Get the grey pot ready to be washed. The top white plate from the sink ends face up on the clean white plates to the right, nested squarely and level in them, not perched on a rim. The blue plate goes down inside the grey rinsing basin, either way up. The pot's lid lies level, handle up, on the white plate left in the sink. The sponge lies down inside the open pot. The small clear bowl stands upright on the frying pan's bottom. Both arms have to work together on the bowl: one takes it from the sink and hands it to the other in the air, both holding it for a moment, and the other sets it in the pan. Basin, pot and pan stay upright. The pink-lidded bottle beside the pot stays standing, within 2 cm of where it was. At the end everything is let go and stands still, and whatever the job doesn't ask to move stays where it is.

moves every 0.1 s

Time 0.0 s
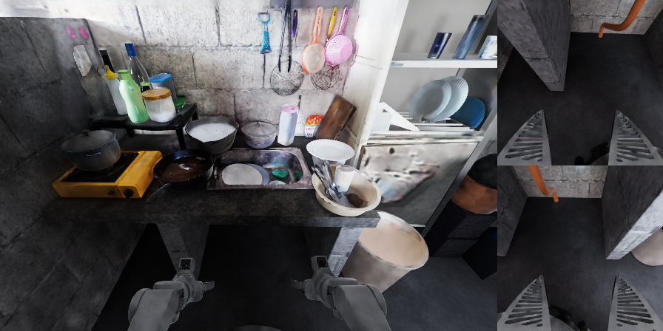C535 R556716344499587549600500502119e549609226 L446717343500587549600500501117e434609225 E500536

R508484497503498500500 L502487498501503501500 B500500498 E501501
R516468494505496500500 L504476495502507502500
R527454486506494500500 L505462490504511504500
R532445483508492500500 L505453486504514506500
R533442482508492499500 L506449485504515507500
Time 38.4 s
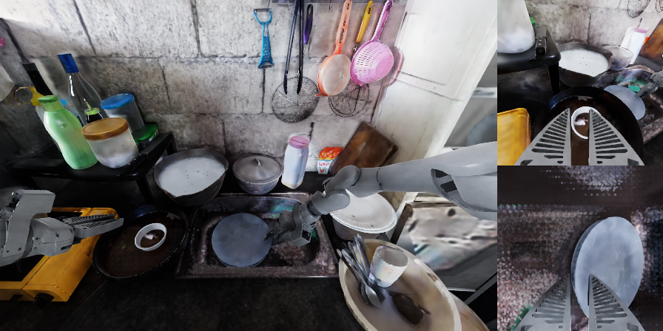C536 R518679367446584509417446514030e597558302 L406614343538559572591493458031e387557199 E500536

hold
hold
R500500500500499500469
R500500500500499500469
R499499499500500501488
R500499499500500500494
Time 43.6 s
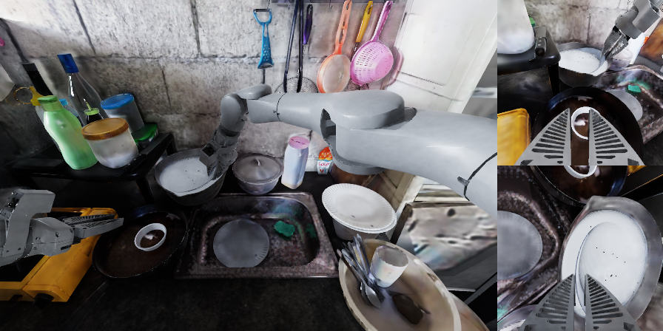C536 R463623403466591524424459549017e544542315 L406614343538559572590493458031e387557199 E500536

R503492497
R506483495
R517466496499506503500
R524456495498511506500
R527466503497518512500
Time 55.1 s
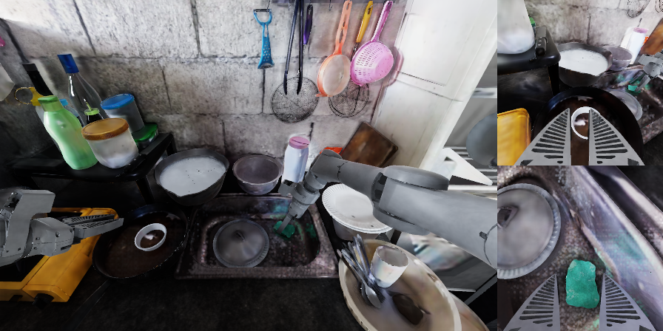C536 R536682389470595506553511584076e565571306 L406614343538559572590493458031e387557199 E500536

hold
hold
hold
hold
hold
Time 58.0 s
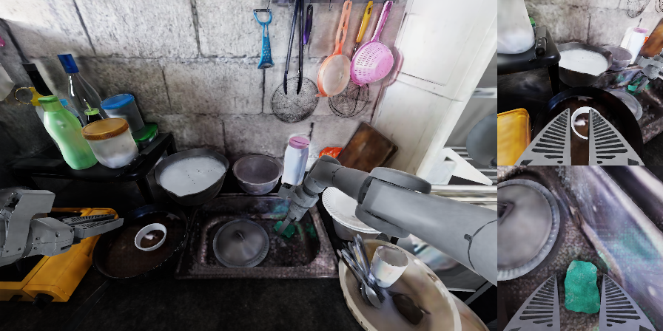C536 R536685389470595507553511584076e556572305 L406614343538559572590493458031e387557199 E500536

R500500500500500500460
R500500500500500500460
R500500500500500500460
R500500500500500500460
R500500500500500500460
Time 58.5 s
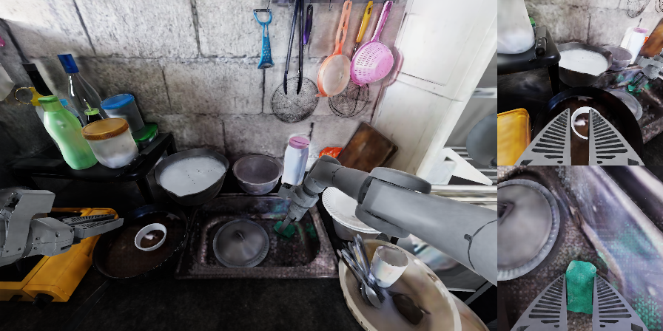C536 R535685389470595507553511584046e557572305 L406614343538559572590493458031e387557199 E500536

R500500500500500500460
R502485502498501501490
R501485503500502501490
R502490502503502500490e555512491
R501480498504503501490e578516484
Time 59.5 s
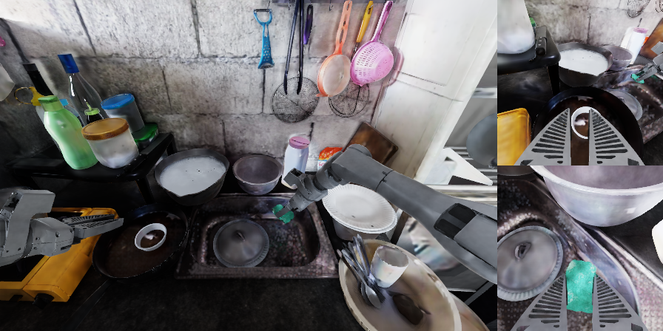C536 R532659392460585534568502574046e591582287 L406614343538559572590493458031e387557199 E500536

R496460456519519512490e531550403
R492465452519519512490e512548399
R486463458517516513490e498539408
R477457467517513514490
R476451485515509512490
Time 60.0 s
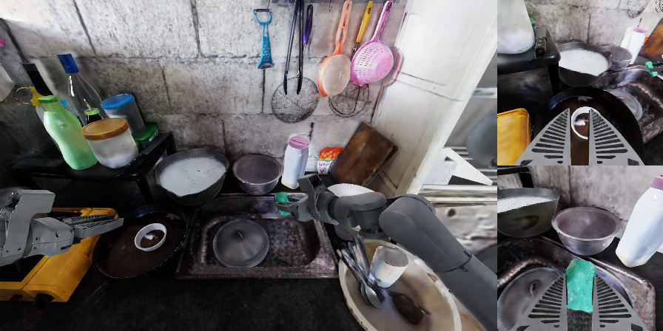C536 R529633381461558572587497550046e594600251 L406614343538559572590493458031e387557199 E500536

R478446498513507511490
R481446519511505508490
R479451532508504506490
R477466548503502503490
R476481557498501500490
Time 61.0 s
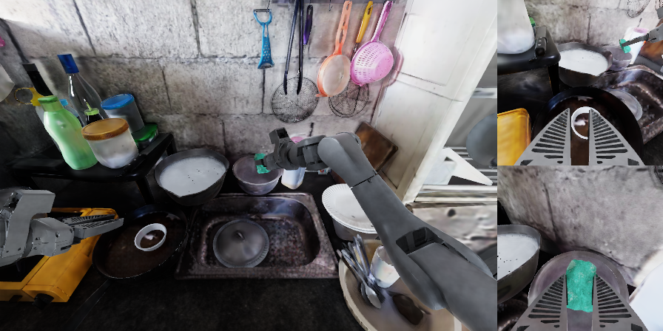C536 R512619424467560573591499542045e567588290 L406614343538559572590493458031e387557199 E500536

R486531527489499494490
R489540516488499495490
R491539512489499495490
R492534510490500495490
R491528509491500496460
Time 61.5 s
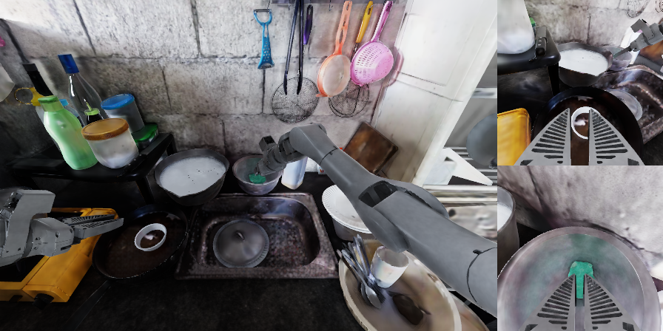C536 R509641431474577559591499542006e555574304 L406614343538559572590493458031e387557199 E500536

R490519508493499498487e472464518
R492513508495499498500
R500500500500500500500
R500500500500500500500
R503510495
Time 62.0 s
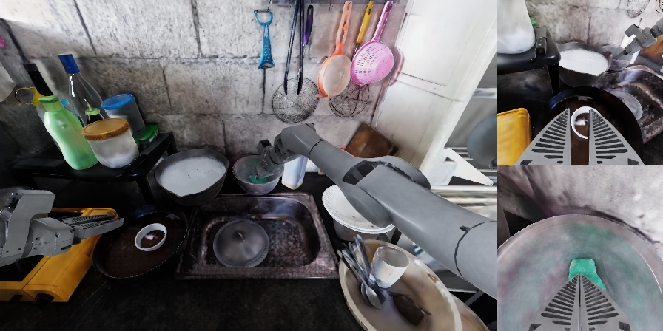C536 R509648432476581554591500541000e548565308 L406614343538559572590493458031e387557199 E500536

R499503499
R496496501
R497498500
R497498500
R498482496500499500540
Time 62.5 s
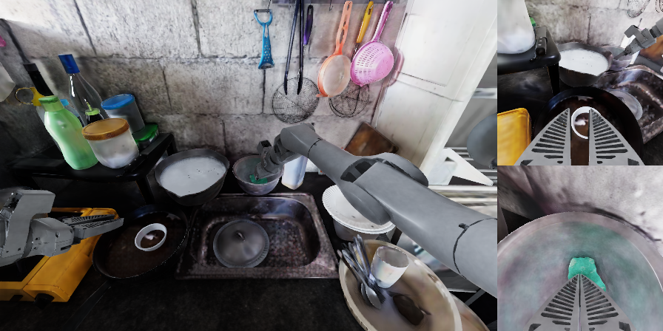C536 R509647432476581554591500542006e548564308 L406614343538559572590493458031e387557199 E500536

R501466493500499500540
R507452487500500500540
R509444483500500500536
R512445473505499502526
R515449464510499505512
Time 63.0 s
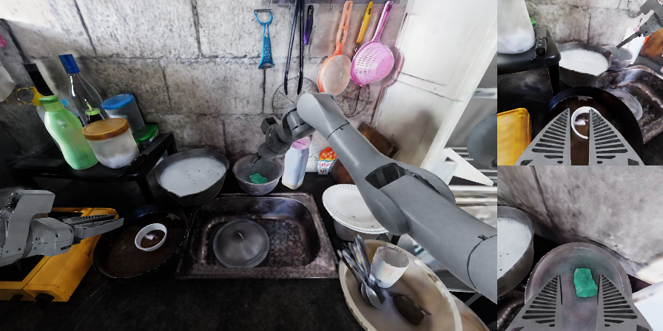C536 R511619425472576559591500542067e559570306 L406614343538559572590493458031e387557199 E500536

R520465453514499506500e559555457
R528471451518499506500e563557442
R522485459514500505500e551542446
R514497468508500504500
R508499485504500502500
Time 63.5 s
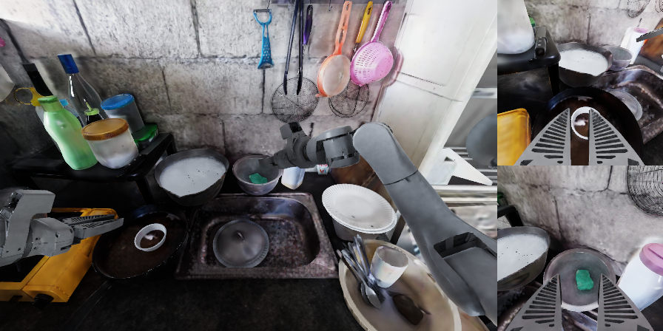C536 R519606408465558574590499543068e581589286 L406614343538559572590493458031e387557199 E500536

R502503494
R500501499
hold
hold
hold
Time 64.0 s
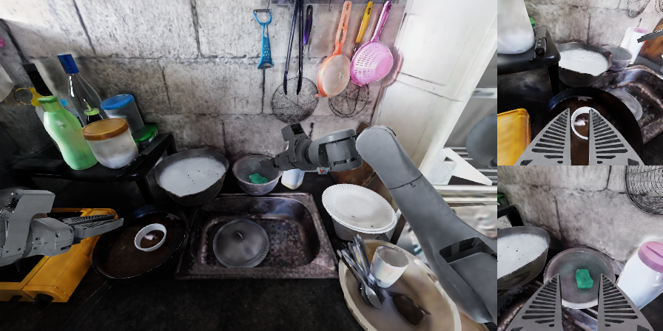C536 R519606407465558574590499543068e583589285 L406614343538559572590493458031e387557199 E500536

hold
hold
hold
hold
hold
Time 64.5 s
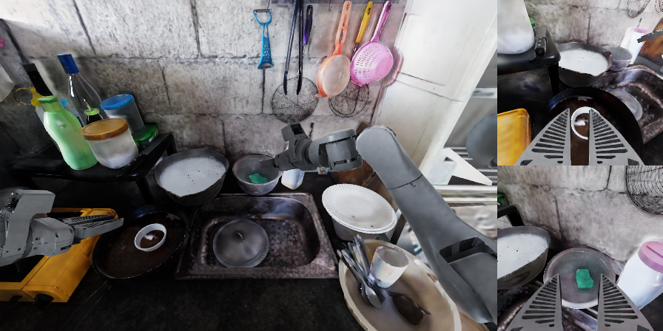C536 R519606407465558574590499543068e583589285 L406614343538559572590493458031e387557199 E500536

hold
hold
hold
hold
hold
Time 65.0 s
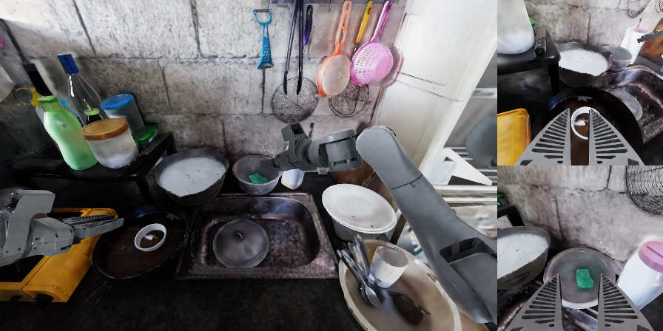C536 R519606407465558574590499543068e583589285 L406614343538559572590493458031e387557199 E500536

done
